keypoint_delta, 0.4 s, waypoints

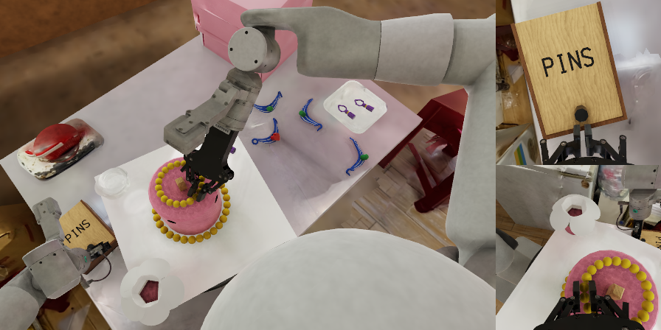R -89 558 203, -40 67 -63, -85 -1 52, 11. L -378 838 140, -18 95 25, 81 0 59, 5. Camera 897, 0 91 42, 100 0 0

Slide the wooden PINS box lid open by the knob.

R502510501511499491486499507 L466503531496499497503499503
